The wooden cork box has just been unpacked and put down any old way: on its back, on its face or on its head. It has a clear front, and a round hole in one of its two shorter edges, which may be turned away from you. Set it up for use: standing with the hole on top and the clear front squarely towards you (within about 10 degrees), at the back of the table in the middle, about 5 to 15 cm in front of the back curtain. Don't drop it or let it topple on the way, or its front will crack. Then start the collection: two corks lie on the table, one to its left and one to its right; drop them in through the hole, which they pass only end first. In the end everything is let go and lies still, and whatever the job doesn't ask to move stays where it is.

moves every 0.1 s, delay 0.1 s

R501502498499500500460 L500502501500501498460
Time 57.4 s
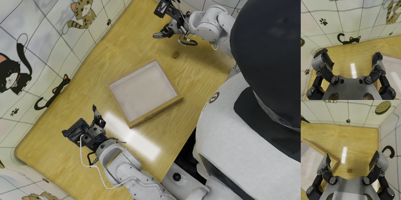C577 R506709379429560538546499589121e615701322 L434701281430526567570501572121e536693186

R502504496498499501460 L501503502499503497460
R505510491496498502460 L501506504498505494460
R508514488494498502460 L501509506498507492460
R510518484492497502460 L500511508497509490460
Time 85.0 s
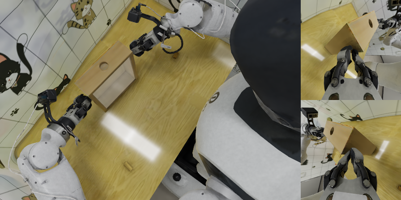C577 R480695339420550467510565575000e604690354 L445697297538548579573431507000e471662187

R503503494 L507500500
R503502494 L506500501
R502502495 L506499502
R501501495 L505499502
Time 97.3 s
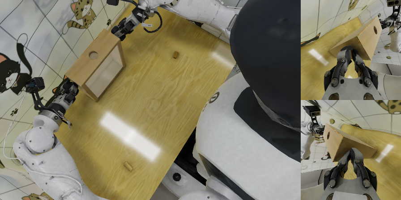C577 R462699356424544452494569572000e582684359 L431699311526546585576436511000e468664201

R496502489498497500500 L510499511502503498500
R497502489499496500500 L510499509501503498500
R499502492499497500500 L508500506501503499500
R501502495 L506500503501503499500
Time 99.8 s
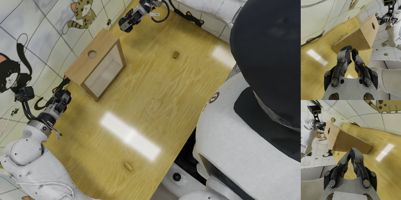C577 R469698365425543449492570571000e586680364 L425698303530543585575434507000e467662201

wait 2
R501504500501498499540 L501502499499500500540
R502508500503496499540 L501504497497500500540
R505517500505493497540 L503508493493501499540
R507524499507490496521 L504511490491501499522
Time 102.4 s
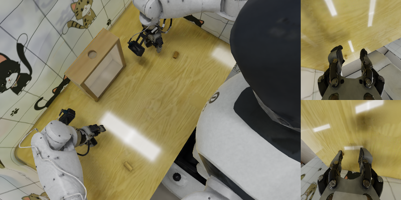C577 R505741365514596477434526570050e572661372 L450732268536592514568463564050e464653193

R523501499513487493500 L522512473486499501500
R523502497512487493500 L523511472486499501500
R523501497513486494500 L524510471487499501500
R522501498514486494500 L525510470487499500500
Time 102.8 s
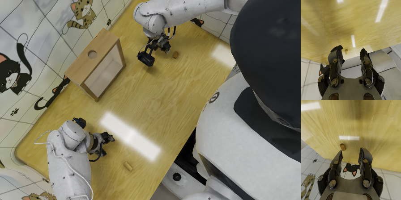C577 R515742365526597498424521561050e571656374 L458737257534594497566478572050e464650191

R522501496513486494500 L526510469487499500500e499492496
R522501496513486494500 L525510468487499501500e498490497
R519500496512488495500e486481499 L520507470488500501500
R516500497511490495500e484482497 L518506474489500500500
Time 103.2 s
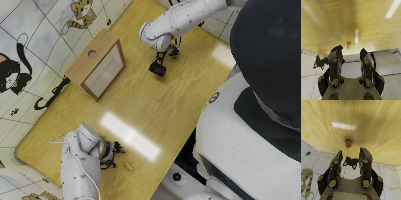C577 R524743363532593521415518549050e569650375 L468741244534592481565492576050e464648189

R510499499508492497500 L513504482493499500500
R507499500505495498500 L509503488495500500500
R504499501503498499500e493491498 L505501494e496492503
Re494491498 L503501498e496492504
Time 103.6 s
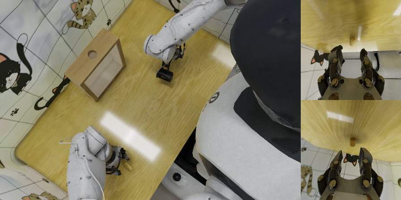C577 R528743362533589532411517543050e565646374 L472743238534590472564500577050e464647188

R499498502
hold
hold
hold
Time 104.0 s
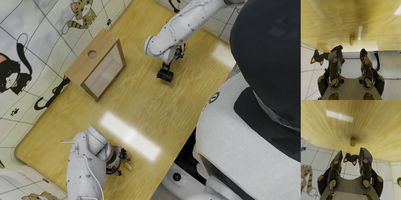C577 R528743362533588533411517542050e564644373 L473743238533590471564500576050e463646189

hold
R500501501 L501501500
R500503501500501500500 L502503500500501500500
R501506502500502500500 L503506499500502500500
R502508502500503500500e489488496 L503507499500503500500
R502507501e487484495 L502506498e496493506
R500503506 L502506499500502500500e495491507
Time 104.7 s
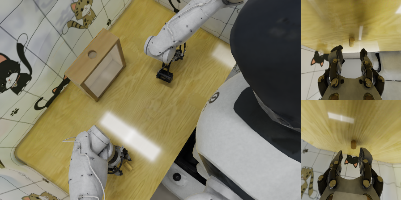C577 R529745362534589531412517545050e562643373 L474745238533590471566500575050e463646190

R500505504500502500500 L500506498500503501500
R501506502e491491495 L501505499
R501507500e488488493 L501506499
R499505504 L501507499500501500500
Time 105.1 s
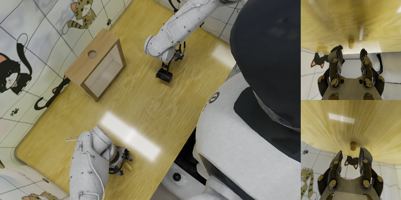C577 R529748362534589530413518547050e559640371 L474747238532590471568500573050e462645192

R500505503 L501507499e497497507
R500506501 L501507499e497496508
R501507500e491496494 L498506499
R501507500e490493493 L499505499
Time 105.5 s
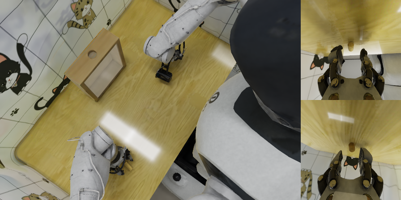C577 R529750363534589531413517547050e556639370 L475750237532590470569500572050e461644194

R499503503 L500505499
R499503502 L501506499
R500504500 L501505499
R501504500 L500503499
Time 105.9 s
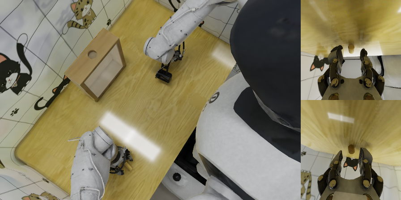C577 R529751363534589531413517547050e554638368 L474752237531590470569500572050e461645195

R501504500e495497496 L500503499e498497505
R500504500e494496495 L501503500e498497506
R499502502 L499502499
R499502501 L499502500
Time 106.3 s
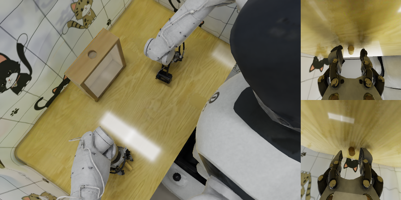C577 R529753363534589531413517546050e552638367 L475753237532590470569500572050e461645196

R500502500 L499503500
R500503500 L500503500
R501504500 L501503499
R501504500 L501503499
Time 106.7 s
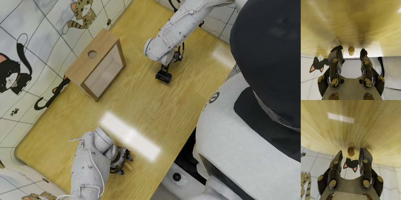C577 R529753363534589531413517547050e552638366 L474754237531590470569500572050e461645197

R501504500 L501503499
R500504500 L500503499
R500500500 L500500500
R500500500 L500500500
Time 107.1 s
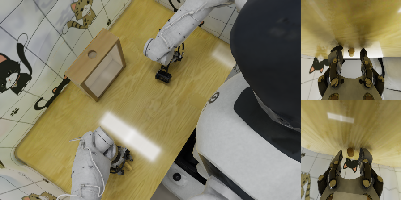C577 R529753363534589532413517547050e552638366 L474754237531590470569500572050e461645197

hold
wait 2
R500500500500500500460 L500500500500500500460
R500500500500500500460 L500500500500500500460
R500500500500500500463 L500500500500500500462
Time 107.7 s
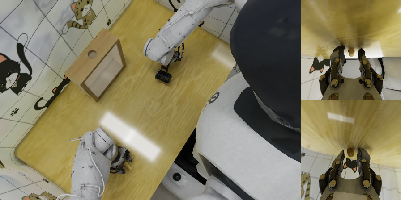C577 R529753363534589531413517546028e552638366 L474754237531590470569500572029e461645197

R500500500500500500482 L500500500500500500481
R500500500500500500484 L500500500500500500483
R500500500500500500484 L500500500500500500483
R500500500500500500484 L500500500500500500483
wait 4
R500494500 L500495500
R500488500 L500489500
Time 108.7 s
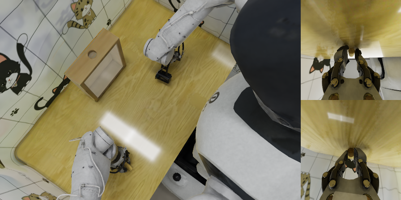C577 R529753363534589531413517547017e552637367 L474754237532590470569500572018e461645197

R495475497499502503490 L497478505502501501490
R491466493498503505490 L494471509503502502490
R483457490497506509490 L489464517506504504490
R480453486497508512490 L487461522508506506490
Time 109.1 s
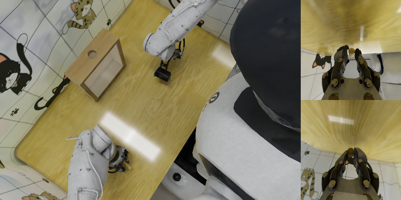C577 R527743361532591528415514550017e555630369 L473745239530591472570499571018e461640194

R475453484496509514490 L484461528509507507490
R472455482495509515490 L483462531509508507490
R470457483495510516490 L482462532510508508490
R469458482495510516490 L482463532511507508490
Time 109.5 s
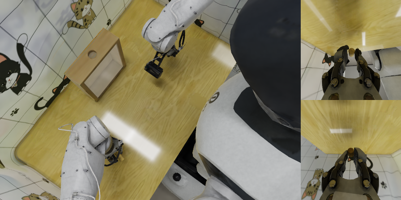C577 R517725354516597519421502561017e562619373 L467730250518596481577498564018e460633193

R468461483496509515490 L483463533510507508490
R466463483496509515490 L483464533510507508490e498479505
R466465484495509516490 L484464535511508508490e499479505
R465466485495509516490 L483465534510508509490
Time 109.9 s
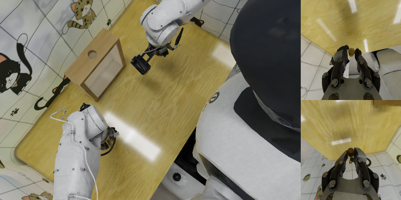C577 R504710347497599511431490572017e567613374 L460716263506600494583498556018e460626193

R466469486496509515490 L484466535511507509490
R465471486496509516490 L484466536512507509490
R466473486495509516490 L484467536512507508490
R467474487495509515490 L485468536512507508490
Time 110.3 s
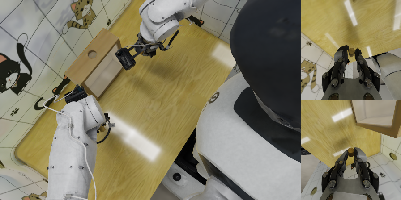C577 R489698342476597506446481582017e569611374 L453703277494599509588501547018e459621195

R467476489495508515490 L483471535513506509490
R467478489494508516490e500509503 L483472534514505508490
R468481491494508516490e500513504 L483475532514505507490
R470484491494508515490 L482477531514504507490
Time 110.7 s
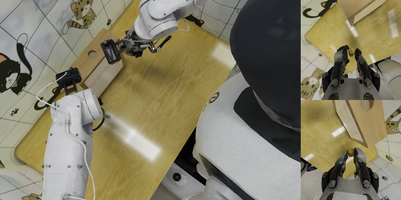C577 R475688338455589504462477589017e569612374 L447691291485595529592503539018e459619195

R472486491493507515490 L483480528515504506490
R473487492493507515490 L484483526515504506490
R476489495493507514490 L483486523515503505490
R477491495492506514490 L484487523515503504490
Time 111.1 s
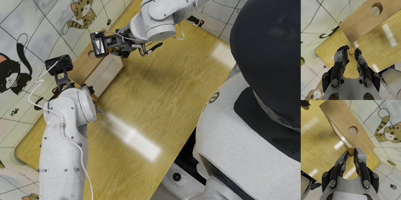C577 R463682335436577502478479595017e568617375 L440683303479584549594503534018e460621194

R479493496491506515490 L483489521515502504490
R480495498491507515490 L484490520515502504490e501515495
R482497498491507514490 L484492518515501503490e501517495
R483498498491506513490e501533503 L485493518516501503490
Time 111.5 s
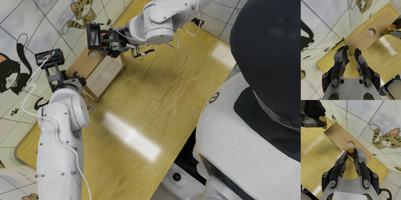C577 R453677334420560501491487599017e569625377 L433678313476570568595502531018e460625192

R486499500491505512490e502532502 L486494515514501503490
R488501501491505510490 L488496512511501502490
R492502502494504507490 L491497508508500502490
R495502501496502504490 L494499506505500501490
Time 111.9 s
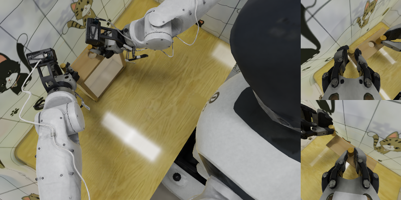C577 R447676334411546500499498600017e569635377 L428675319475554580595500530018e460629191

R498502500 L498499503
hold
hold
hold
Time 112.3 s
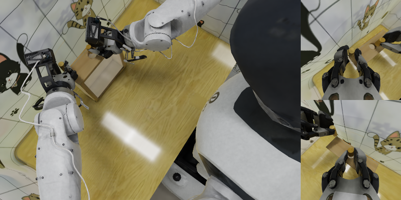C577 R447676335410544500501500600017e569638377 L427675320474552582595500530018e460630192

hold
R500503500
R499505500
R499509499
R499510499
R499510499
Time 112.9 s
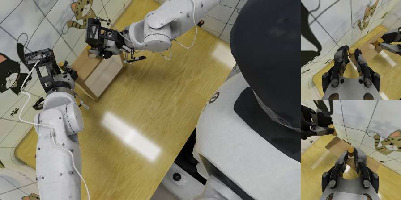C577 R446678335410544500501501600017e569639377 L427675320475552582595500530018e460630192

R499506500
R499506499
R499507499
R500507499
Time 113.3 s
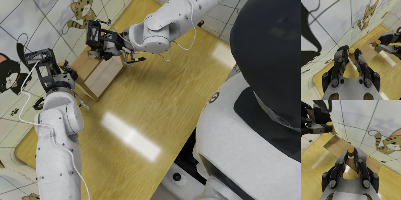C577 R446681335410544500501501600017e568640377 L427675320475552582595500530018e460630192

R500505499
R500504499
R500504499
R501503499
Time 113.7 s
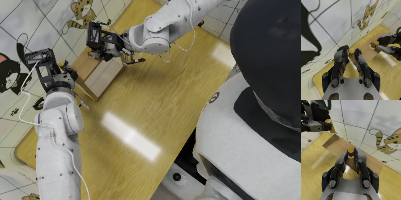C577 R446682335410544500501501600017e568641376 L427675320475552582595500530018e460630192

hold
hold
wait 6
R500500501500501500529
R500500501500501500529
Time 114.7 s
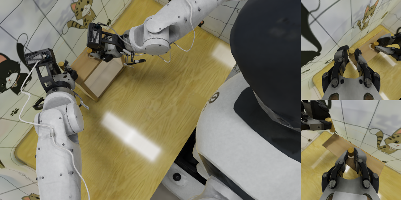C577 R446683335410544500501500600020e568641376 L427675320475552582595500530018e460630192

R500500499500500500523
R499500499500500500506
hold
hold
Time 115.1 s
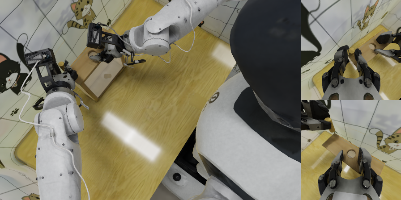C577 R446683334410544501501500600045e568641376 L427675320475552582595500530018e460630192

hold
hold
hold
hold
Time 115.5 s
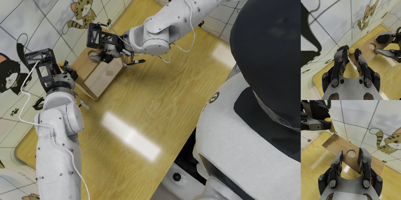C577 R446683335410544501501500600045e568640376 L427675320475552582595500530018e460630192

hold
R501496501
R502492502500500498500
R505485505501500494500
R507478507501501492500
R510474510501502489500
R513474512501502485500
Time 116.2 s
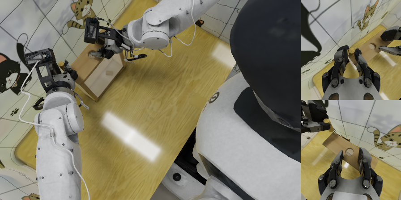C577 R449679337416554502502500600045e568634377 L427675320475552582595500530018e460630192

R514474515501502485500 L502500502
R514474515501502485500 L504500504
R516478515501502484500 L512501512501500500490
R517479515501502484500 L519501519502499500490
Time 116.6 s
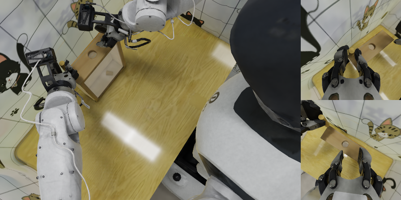C577 R456671342432573504505499600045e568622376 L428674321474551582595500530018e460630193

R519482516501503484500e498481495 L531503526503499501490
R520483516501503484500e497483494 L538504529504499502490
R518486513501502486500 L538506526504499501490
R516488512501502489500 L533507521503499501490e499517519
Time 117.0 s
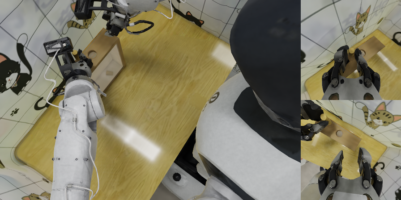C577 R464666348452587507508497600045e567614374 L439674331471546584594500533018e458633199

R512492509500501492500 L522506514e500515512
R508494506500501494500 L515504509502500499490
R504497503 L505501503
R501498501e501493498 L502501501
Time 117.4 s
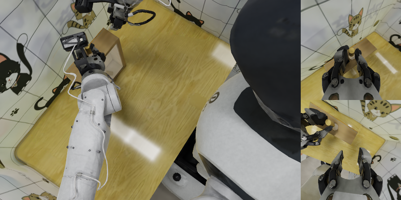C577 R469663351462592508510496599045e566610372 L447676336469543585594500534018e458637204

Re502494499
R500498502
hold
hold
